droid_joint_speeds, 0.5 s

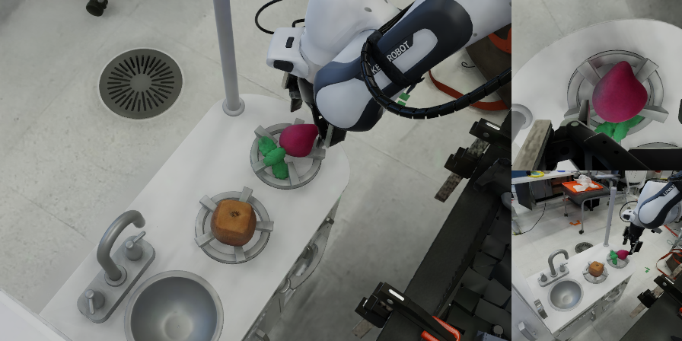R joints -25 76 12 -85 -19 159 -71, 612 -114 92, 2 9 -100, -92 39 2, 82. Camera 363 382 1061, 25 -35 -90, -81 -59 0

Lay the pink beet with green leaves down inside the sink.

[-0.01, 0.19, 0.04, 0.20, -0.02, -0.02, -0.01, 0.10]
